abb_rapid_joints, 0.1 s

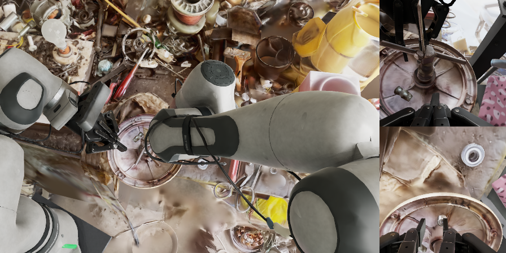R joints 13 36 35 -122 1 155 101, 340 176 38, -21 27 -94, -86 -52 4, 30. L joints -64 -42 109 -169 12 153 100, 272 265 57, 2 -71 -71, -96 -22 18, 0. Camera 46 -60 1013, 35 19 -92, 48 -88 0
T_ROB_R: MoveAbsJ [13.4,35.9,35.3,-122.5,0.6,155.3,100.9], vmax, fine, tool0;
T_ROB_R: g_MoveTo 29.9;
T_ROB_L: MoveAbsJ [-63.7,-41.9,109.5,-169.0,11.7,152.7,100.4], vmax, fine, tool0;
T_ROB_L: g_MoveTo 0.1;

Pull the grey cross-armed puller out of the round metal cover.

T_ROB_R: MoveAbsJ [12.1,27.1,36.2,-123.4,3.0,147.5,103.8], vmax, fine, tool0;
T_ROB_L: g_MoveTo 0.5;
